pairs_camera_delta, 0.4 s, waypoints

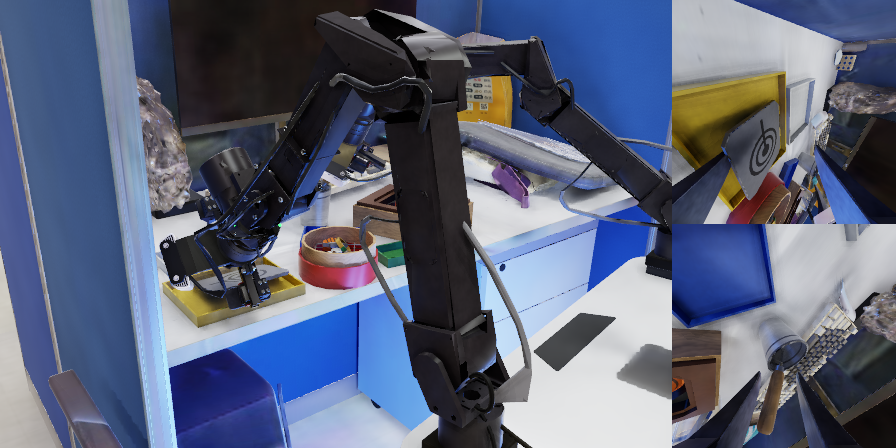R -14 -94 1200, -37 66 66, -89 -46 -3, 41. L -163 56 937, -38 34 86, -34 -92 21, 87. Camera 450, 0 -93 -36

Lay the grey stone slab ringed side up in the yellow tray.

R: position x=+13 y=-27 z=-24 rotation rx=+0.4 ry=-0.2 rz=+0.8 grip=+1 | L: position x=+10 y=+3 z=-15 rotation rx=+0.1 ry=-0.1 rz=-0.2 grip=+1
